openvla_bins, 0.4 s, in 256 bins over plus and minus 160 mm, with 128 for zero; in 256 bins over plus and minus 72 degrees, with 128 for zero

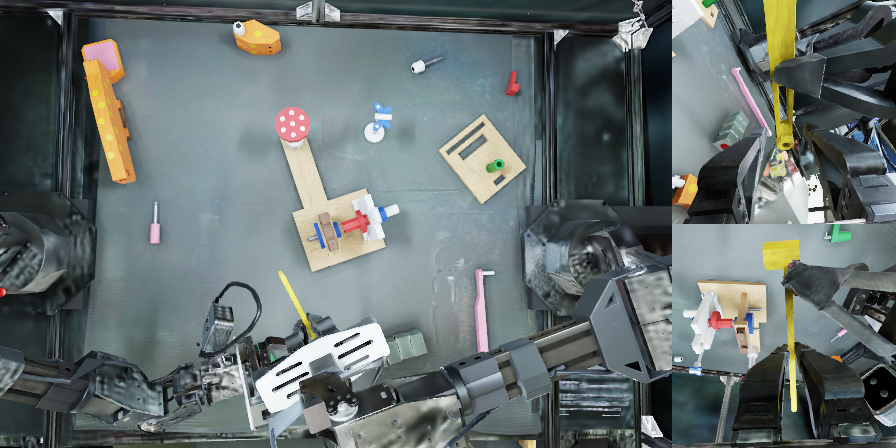R -38 132 620, -22 -21 95, -91 41 -12, 4. L -22 187 650, 95 -22 23, 29 31 -91, 36. Camera 846, 6 -5 -100

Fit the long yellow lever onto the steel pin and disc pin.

128 128 128 128 128 128 0 128 127 128 128 129 128 0
